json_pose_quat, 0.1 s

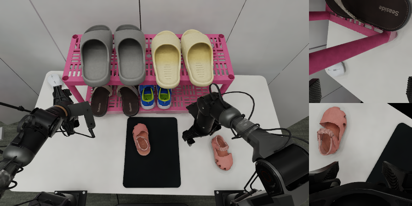R 236 -192 126, -17 -6 -98, -45 89 3, 91. L 314 286 240, 60 11 -79, -76 -20 -61, 80. Camera 2 -3 866, 46 -1 -89, 0 -100 1
{"right": {"position": [0.236, -0.192, 0.126], "rotation": [0.091, 0.233, -0.968, 0.007], "gripper": 0.091}, "left": {"position": [0.314, 0.286, 0.240], "rotation": [0.242, -0.743, 0.585, -0.216], "gripper": 0.080}}

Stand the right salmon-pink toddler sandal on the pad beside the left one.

{"right": {"position": [0.228, -0.228, 0.128], "rotation": [0.108, 0.180, -0.978, 0.012], "gripper": 0.092}, "left": {"gripper": 0.081}}
